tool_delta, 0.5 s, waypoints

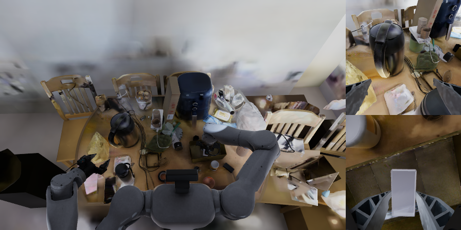R 187 1243 541, 0 100 0, -98 0 18, 30. L -388 994 395, 31 57 76, 93 -3 -36, 83. Camera 1300, -2 83 55, 100 2 0

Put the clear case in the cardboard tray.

R501500516501500499470
